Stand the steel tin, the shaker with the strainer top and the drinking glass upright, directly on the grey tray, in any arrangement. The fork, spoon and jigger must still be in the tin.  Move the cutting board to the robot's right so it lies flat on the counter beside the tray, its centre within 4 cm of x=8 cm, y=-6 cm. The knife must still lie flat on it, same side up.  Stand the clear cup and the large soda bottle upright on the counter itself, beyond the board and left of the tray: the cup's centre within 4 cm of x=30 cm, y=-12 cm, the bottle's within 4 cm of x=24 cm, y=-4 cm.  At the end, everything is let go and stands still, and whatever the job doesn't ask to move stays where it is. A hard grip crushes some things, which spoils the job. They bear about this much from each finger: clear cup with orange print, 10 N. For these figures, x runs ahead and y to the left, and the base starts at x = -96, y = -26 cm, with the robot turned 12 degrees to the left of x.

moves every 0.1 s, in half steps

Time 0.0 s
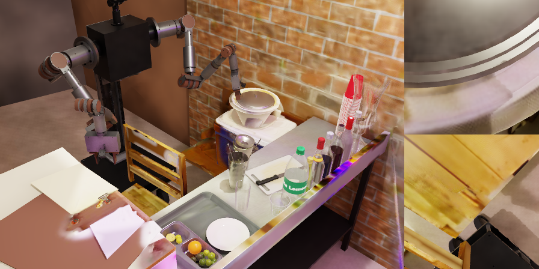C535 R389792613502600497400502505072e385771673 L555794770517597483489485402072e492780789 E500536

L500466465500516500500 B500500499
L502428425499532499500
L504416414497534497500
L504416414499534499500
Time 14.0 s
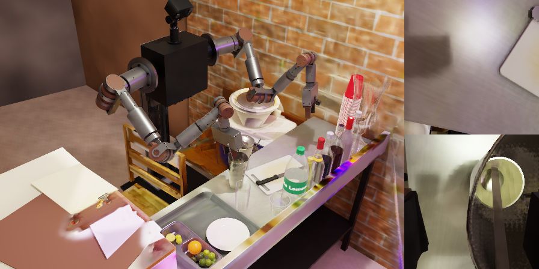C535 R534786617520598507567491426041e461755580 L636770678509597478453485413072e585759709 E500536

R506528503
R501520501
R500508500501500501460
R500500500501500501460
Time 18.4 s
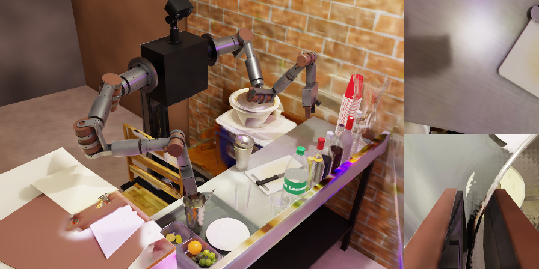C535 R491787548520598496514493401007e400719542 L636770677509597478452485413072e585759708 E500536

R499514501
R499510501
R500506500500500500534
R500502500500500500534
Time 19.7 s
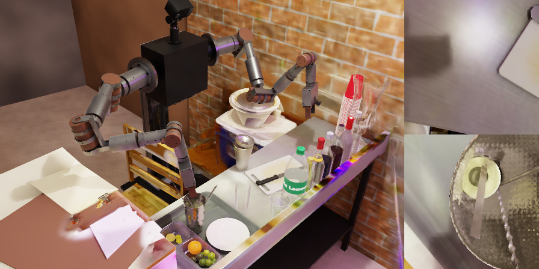C535 R490777548521598495515492401072e398716542 L636770677509597478452485413072e585759708 E500536

R500496500
hold
hold
R506500506497496500500e506498500
R526504519490480502500e528494499
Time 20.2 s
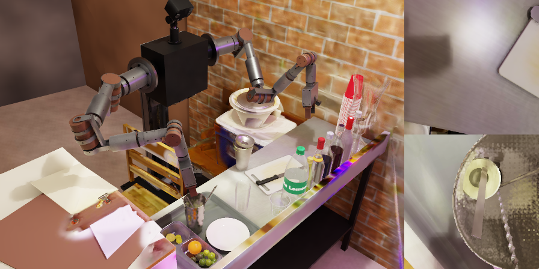C535 R491776549521598494518491402072e401715542 L636770677509597478452485413072e585759708 E500536

R549508538483458503500e558488500
R568508556473440505500e582478507
R579504565461426507500e604462513
R585496570452414510500e617448523
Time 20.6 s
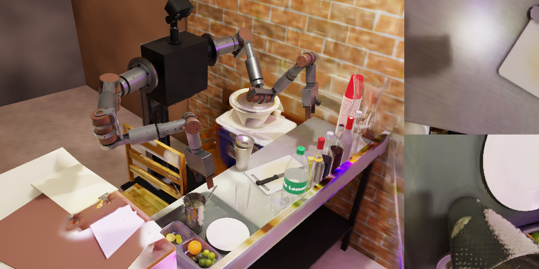C535 R505778561521596481563472427072e418709545 L636770677509597478452485413072e585759708 E500536

R589488571441406513500e625432537
R588480567434404514500e626418551
R582466553430406516500e613408564
R577456546427410519500e602404575
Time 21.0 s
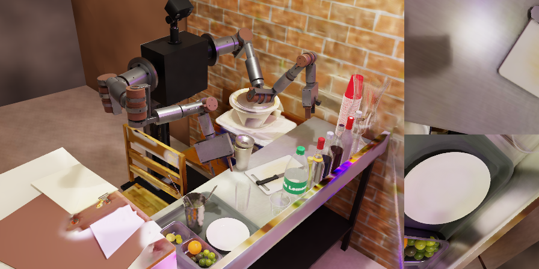C535 R523773573534582454593465506072e443692555 L636770678509597478452485413072e585759708 E500536

R566450532424420519500e585404582
R557446524428430517500e570412583
R547450517441444515500e548426574
R536458512454460511500e534446560
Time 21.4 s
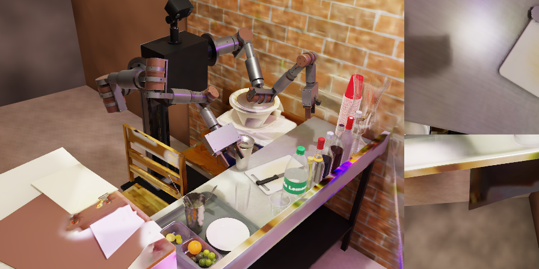C535 R535763577551561440579493560072e457675570 L636770678509597478453485413072e585759708 E500536

R520472508472478506500e521470536
R506490503489492503500e509488514
hold
hold
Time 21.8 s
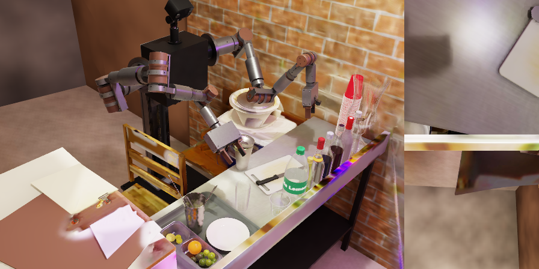C535 R537761578554557438575501566072e460674575 L636770678509597478453485413072e585759708 E500536

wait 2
R504536496500502500500e517526500
R505618491e548586499
R499680499e562632501
R489656509e547616506
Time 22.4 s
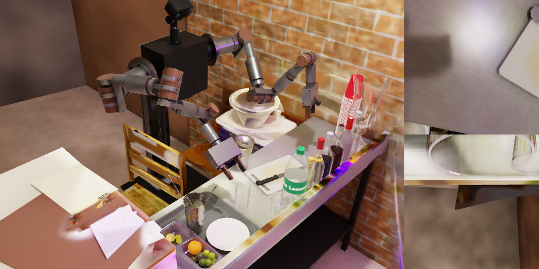C535 R537785577554557438575501566072e467688575 L636770678509597478452485413072e585759708 E500536

R492570512e518550504
R497514503
hold
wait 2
R508506494
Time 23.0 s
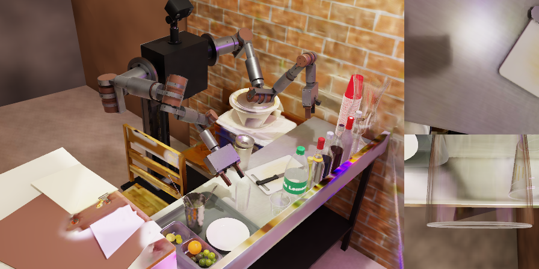C535 R537791578554557438575501566072e470695575 L636770678509597478453485413072e585759708 E500536

R517512488
R518514487500498500500
R511510491
R508510489
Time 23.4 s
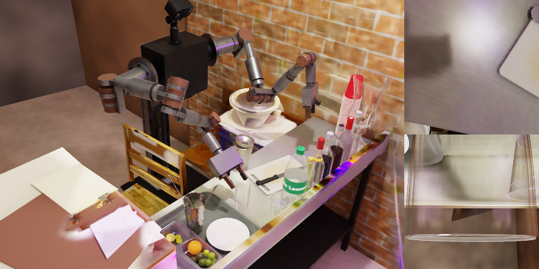C535 R541793576555557438575501567072e470697575 L636770678509597478453485413072e585759708 E500536

R512514484
R514516483
R514516483
R514516483
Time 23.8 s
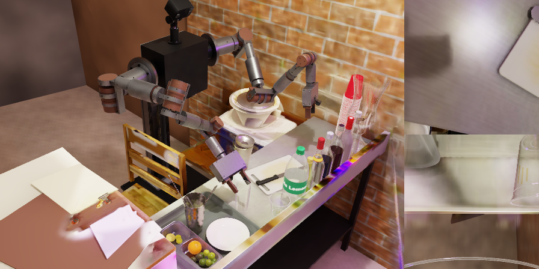C535 R544796572555557438575501567072e470699574 L636770678509597478453485413072e585759708 E500536

R514516483
R512514484
R507508490
R500504497500500500484
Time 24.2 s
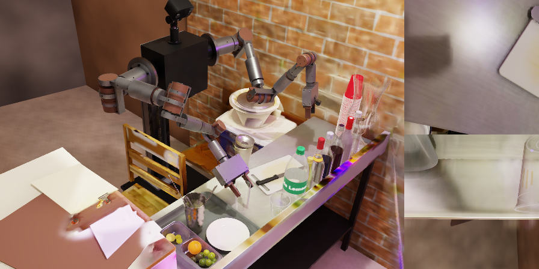C535 R546799569555557438575501567067e470701574 L636770678509597478453485413072e585759708 E500536

R500500500500500500484
R500500500500500500495
R500500500500500500494
R500500500500500500494
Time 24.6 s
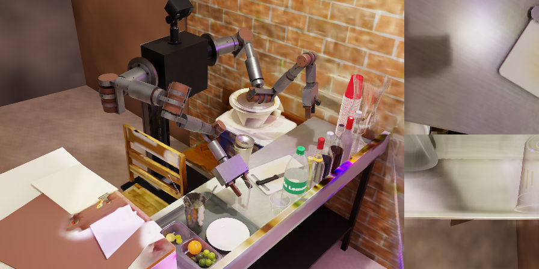C535 R546799569555557438575501567062e470701574 L636770678509597478453485413072e585759708 E500536

R500494500500500500504
R500486500
R500450500
R500420500
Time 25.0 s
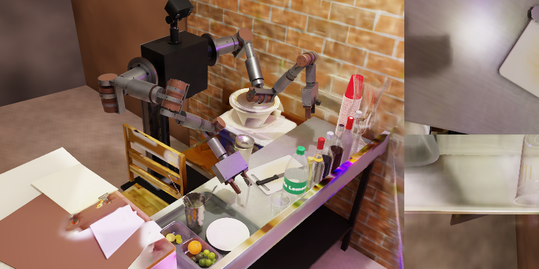C535 R545796570554558439574501567062e469698574 L636770678509597478453485413072e585759708 E500536

R504446498
R503484497
hold
hold
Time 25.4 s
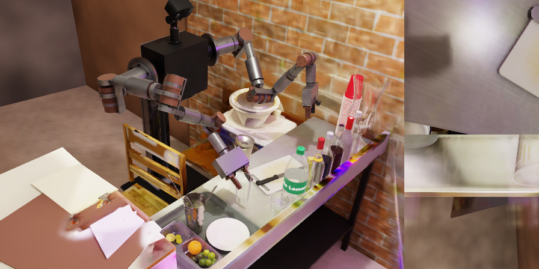C535 R546789570555557439574500567062e467693573 L636770678509597478453485413072e585759708 E500536

hold
hold
R467504482501510501500e491500492
R393512450501532501500e474502472
R343512433500544500500e462504461
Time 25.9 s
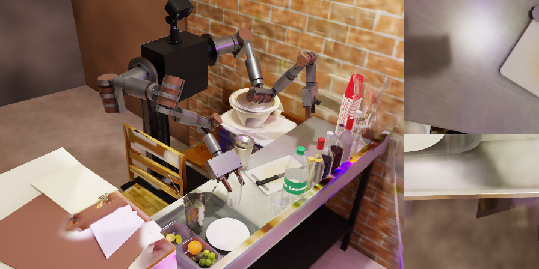C535 R532789563544557431584500554062e465693570 L636770678509597478453485413072e585759709 E500536

R372508449500532500500e470502468
R447502480500512500500e486502486
R491500497
hold
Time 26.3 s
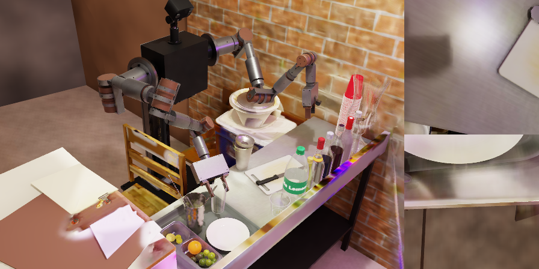C535 R518791558537558427589501545062e460694566 L636770678509597478452485413072e585759708 E500536

hold
hold
R500510500
R500522500
R500528500500502500500
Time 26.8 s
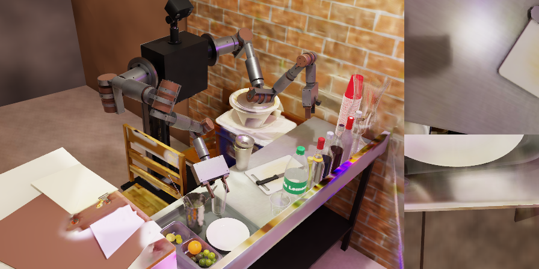C535 R519793558537558427589500545062e461696566 L636770678509597478452485413072e585759708 E500536

R500530500
R499520501
R499512501
R500512500
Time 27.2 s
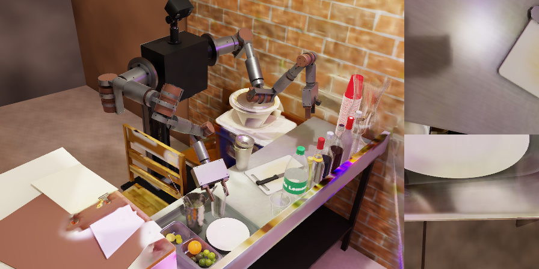C535 R519798558536558427589501545062e462699567 L636770678509597478452485413072e585759708 E500536

R500508500500500500514
R500502500500500500510
hold
hold
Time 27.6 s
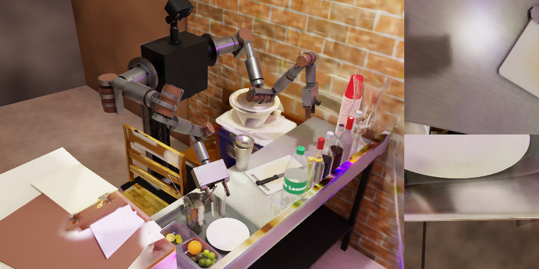C535 R519798558536557427589501545072e463699567 L636770678509597478452485413072e585759708 E500536

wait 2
R491484519
R481470537
R481468543
R481468543
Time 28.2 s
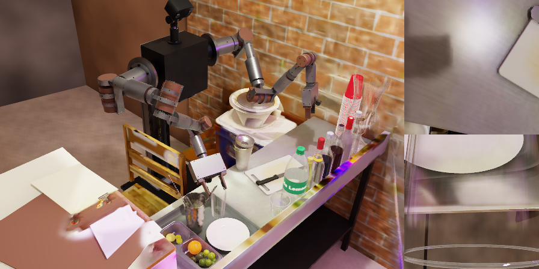C535 R515793565536557426590501544072e463695569 L636770678509597478452485413072e585759708 E500536

R491436524
R500404506
R503392497
R504392498
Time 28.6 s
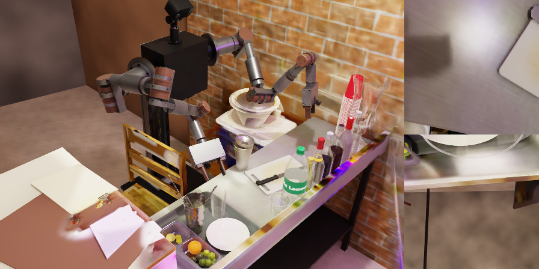C535 R514774567536558427590501545072e459683569 L636770678509597478453485413072e585759708 E500536

R503436500
R501480499
hold
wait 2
R501508501503502500500e504502501
